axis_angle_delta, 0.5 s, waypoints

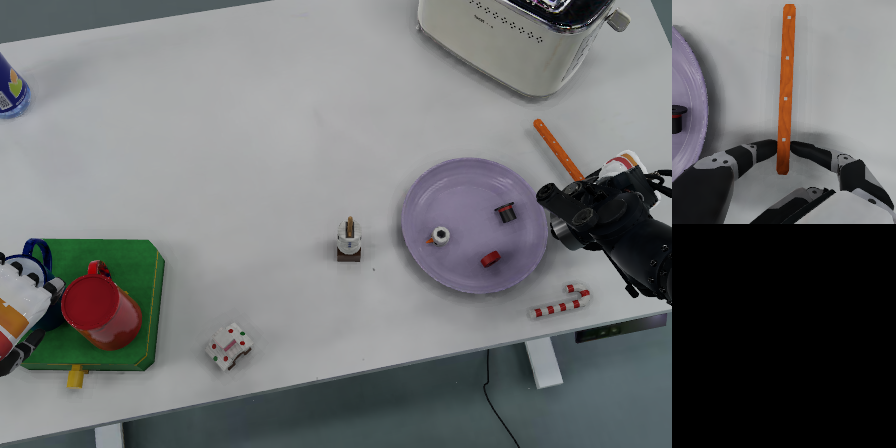R 509 -404 30, 37 20 -91, 35 -93 -7, 9, tips -8 116 202, -9 149 204, -16 119 145, -37 124 145, -55 128 144. L 398 289 184, 21 -5 -98, 76 -62 20, 34, tips -16 117 185, -11 179 186, 1 134 131, 21 141 129, 39 150 128. Camera 148 9 948, 37 -7 -93, -18 -98 0

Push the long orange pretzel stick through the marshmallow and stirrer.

right position: -1.0 2.7 3.0; rotation: -0.04 -0.05 1.00 10.3; gripper: 0.0; thumb: 0.0 0.0 0.0; index: 0.0 0.0 0.0; middle: 0.0 0.0 0.0
left position: 1.7 -7.4 0.0; rotation: -0.78 0.55 0.31 10.6; gripper: 3.8; thumb: 0.0 0.0 0.0; index: 0.0 -0.1 0.0
